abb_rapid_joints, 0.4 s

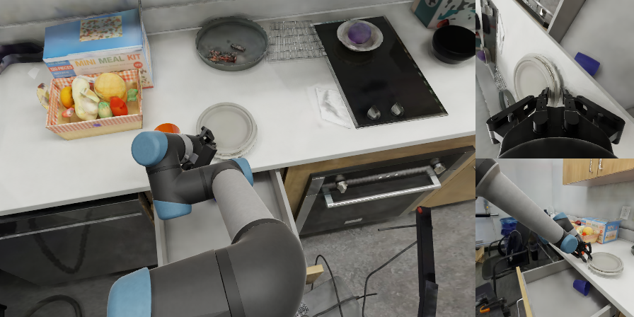R joints -192 -64 107 -157 -119 137, 643 -120 37, 26 -55 -80, -33 72 -60, 27. Camera 129 55 891, 45 -24 -86, -47 -88 0
MoveAbsJ [-191.9,-64.2,106.8,-157.1,-118.7,136.9], vmax, fine, tool0;
g_MoveTo 27.0;

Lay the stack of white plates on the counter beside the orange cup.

MoveAbsJ [-191.9,-64.0,106.8,-157.3,-118.7,137.0], vmax, fine, tool0;
g_MoveTo 4.4;
